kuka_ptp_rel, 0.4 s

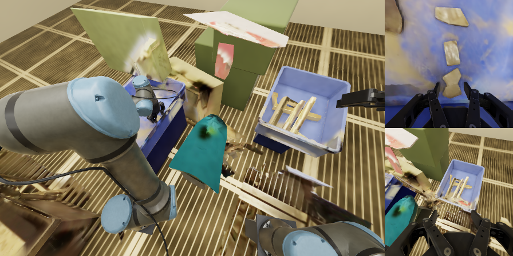R joints -73 -54 -110 -78 82 16, 376 -367 437, 49 -1 -87, -1 -100 0, 87. L joints -69 -110 -116 -45 90 -49, 522 364 20, -1 0 -100, 94 -34 -1, 65. Camera 78 2 767, 47 16 -87, 17 -98 -9

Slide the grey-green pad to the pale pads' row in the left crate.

R: GRIP(87.5)
L: PTP_REL {A1 0.02, A2 1.69, A3 0.46, A4 -1.88, A5 -0.10, A6 0.03}
L: GRIP(87.6)
